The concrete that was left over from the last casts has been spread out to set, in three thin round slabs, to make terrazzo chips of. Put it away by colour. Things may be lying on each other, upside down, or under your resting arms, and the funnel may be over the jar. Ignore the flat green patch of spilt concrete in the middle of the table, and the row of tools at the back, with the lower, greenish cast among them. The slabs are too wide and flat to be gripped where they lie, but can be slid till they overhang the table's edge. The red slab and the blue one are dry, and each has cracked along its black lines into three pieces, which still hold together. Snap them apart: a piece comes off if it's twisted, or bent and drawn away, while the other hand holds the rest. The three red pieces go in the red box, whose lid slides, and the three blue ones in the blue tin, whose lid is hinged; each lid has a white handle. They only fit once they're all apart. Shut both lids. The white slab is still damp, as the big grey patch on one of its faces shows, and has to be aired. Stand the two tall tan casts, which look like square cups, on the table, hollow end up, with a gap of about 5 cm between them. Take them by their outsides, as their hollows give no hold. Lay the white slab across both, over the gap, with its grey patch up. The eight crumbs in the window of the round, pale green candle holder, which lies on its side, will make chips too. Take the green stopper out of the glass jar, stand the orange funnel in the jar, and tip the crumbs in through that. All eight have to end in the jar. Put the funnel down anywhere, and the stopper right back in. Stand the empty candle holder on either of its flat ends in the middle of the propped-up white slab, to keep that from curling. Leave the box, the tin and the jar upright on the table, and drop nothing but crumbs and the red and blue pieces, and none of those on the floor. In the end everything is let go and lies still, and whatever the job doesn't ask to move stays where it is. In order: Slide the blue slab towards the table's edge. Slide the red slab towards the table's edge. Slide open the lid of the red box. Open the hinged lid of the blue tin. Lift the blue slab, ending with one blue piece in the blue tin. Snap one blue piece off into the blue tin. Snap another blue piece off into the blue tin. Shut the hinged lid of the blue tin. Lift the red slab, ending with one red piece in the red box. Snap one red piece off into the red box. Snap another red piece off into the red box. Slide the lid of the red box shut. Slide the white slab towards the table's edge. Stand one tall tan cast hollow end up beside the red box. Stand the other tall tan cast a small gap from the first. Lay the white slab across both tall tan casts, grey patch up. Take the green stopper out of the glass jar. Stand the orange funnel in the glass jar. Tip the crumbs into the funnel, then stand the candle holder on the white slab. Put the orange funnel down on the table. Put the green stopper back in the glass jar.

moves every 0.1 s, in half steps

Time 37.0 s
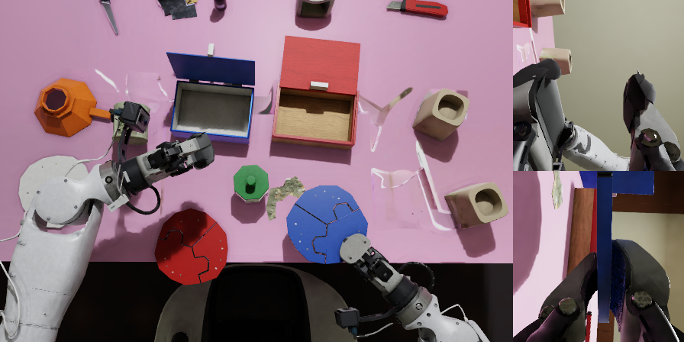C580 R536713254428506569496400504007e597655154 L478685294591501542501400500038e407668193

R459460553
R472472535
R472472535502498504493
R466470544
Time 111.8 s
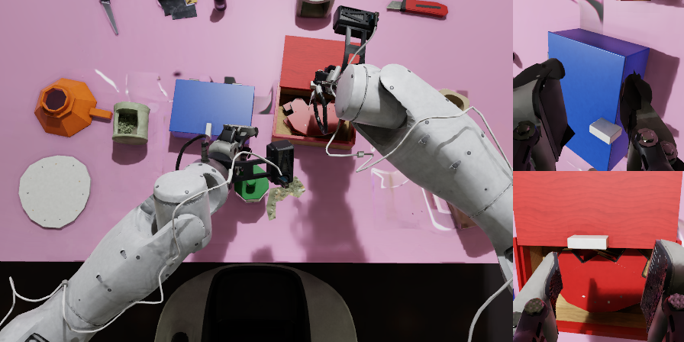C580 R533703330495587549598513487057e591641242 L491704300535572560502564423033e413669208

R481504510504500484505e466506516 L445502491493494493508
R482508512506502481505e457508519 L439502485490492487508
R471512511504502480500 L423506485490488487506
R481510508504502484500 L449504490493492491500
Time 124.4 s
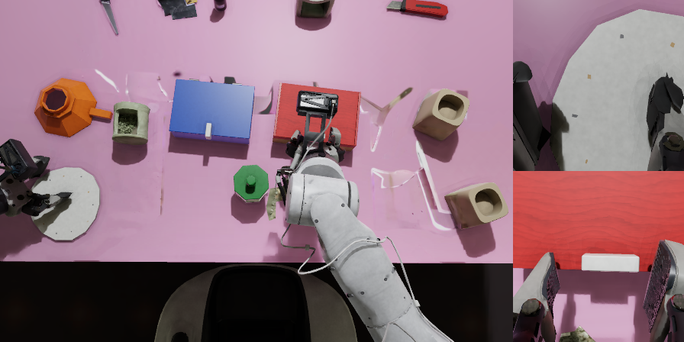C580 R525716305508578562599499488061e562678199 L397728284559569543561498421069e369630201

R522434503504504500500 L537502448
R523422507508506499500 L529502457
R548446516508508497510 L529502457
R570468523508510499510 L532502455
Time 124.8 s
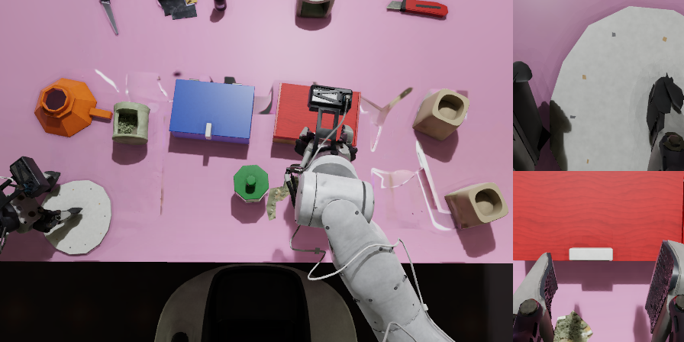C580 R531707304510577563599500485067e563678199 L402727277559569543561498421069e367625197

R582480524506512497506e509500491 L532502455
R582482524506514497509e503500490 L532502455
R580486522506514499508 L532502455
R582486522508512499505 L532502454
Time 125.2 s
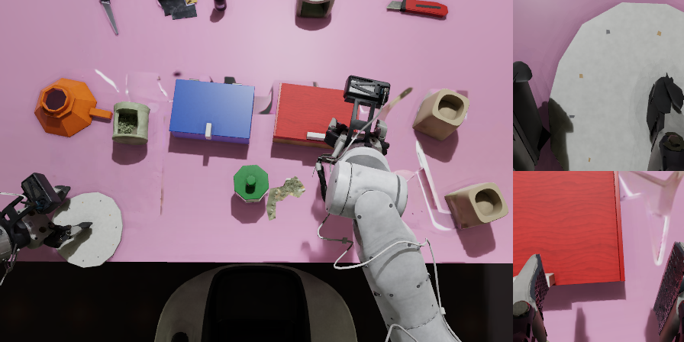C580 R545705307514576563598500478077e565678197 L408727269558569543561498421069e365620195

R582488522508512497509 L534502454
R584488522506514497508 L534502454
R582488522504514497505 L532502455
R584486522506512497509 L520502470
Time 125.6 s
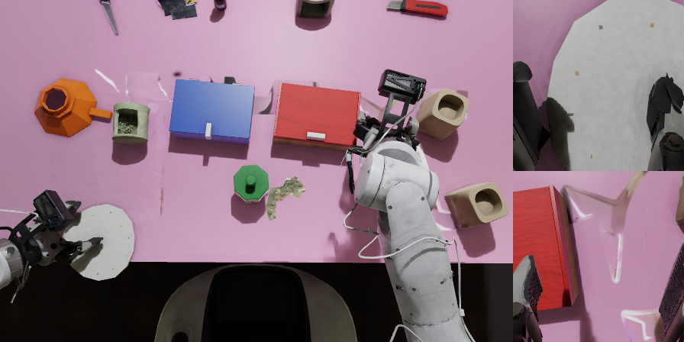C580 R559705310519575563596500471086e569677197 L413728262559569543561498420069e365617194

R586484525508512497508 L510502485
R584486520507514495505 L502500496
R582488520504514497509 L502470496
R582486522506512497508 L503442494
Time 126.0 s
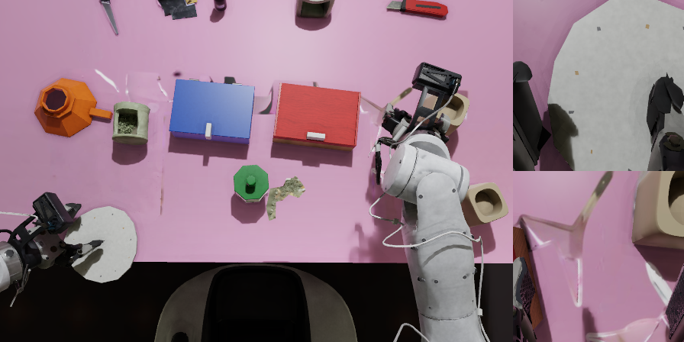C580 R573705313524574563593500464097e573676198 L413724261559569543561497421069e364613195

R582484522506512497505 L502434496
R555486515504508497500 L505460495
R544486515506506497508 L510470487
R542486515506506497508 L514472482
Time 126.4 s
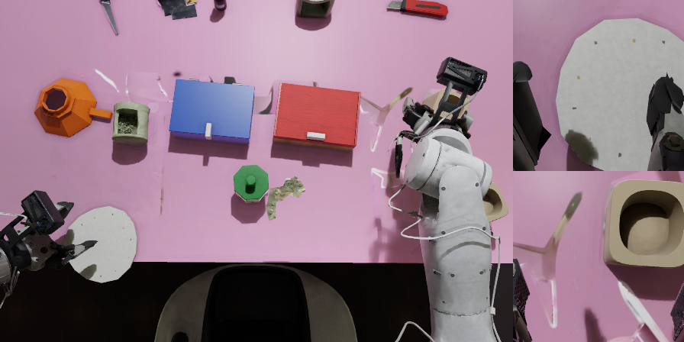C580 R583705315527573563592500460104e575676199 L414715260559569543561498421069e363602198

R547486512504508497506 L515472480
R539486513504506497500 L512478481
R533486512504506497500 L510484485
R529486512504504497500 L510486487
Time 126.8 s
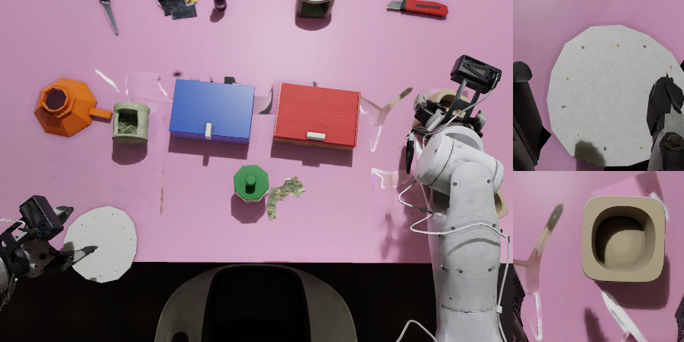C580 R588705316530572562591499458108e576675199 L416711258559569543561498420069e364596200

R527486511504504498500 L507488489
R527486509504504498500 L507488489
R525486509504504497500 L507488489
R525486511504504497500 L507488489
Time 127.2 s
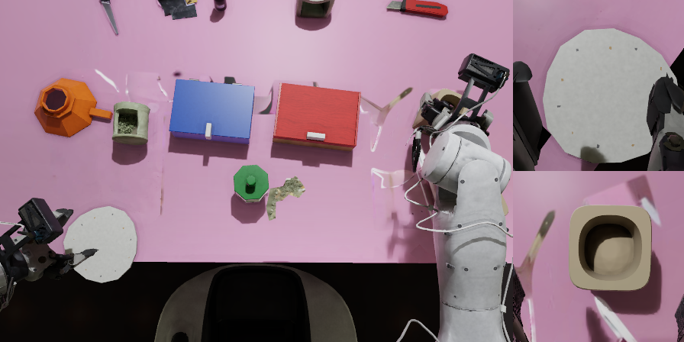C580 R591705316530572562590499457108e577675200 L417708257559569543560498420069e364592201

R519486510504504497500 L505494493
R515486508504504497500 L505500495
R511488507 L502500496
R511488507 L502500496
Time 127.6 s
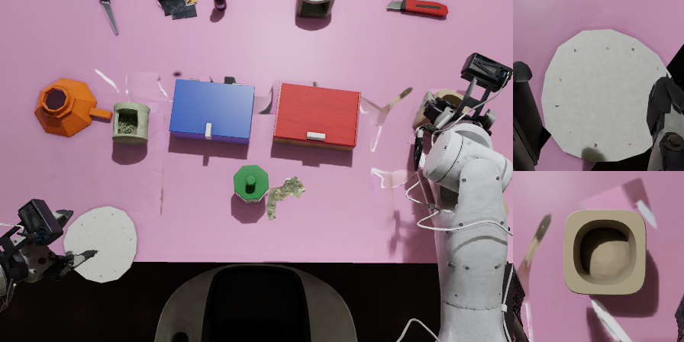C580 R592704316531572562590499456108e577675200 L417708256559569542560497420069e364591201

R509488507 L502502496
R509486507 L502500496
R509486507 L502500496
R509486507 L502500496
R509486507
R509486507
R507490507
R505494505
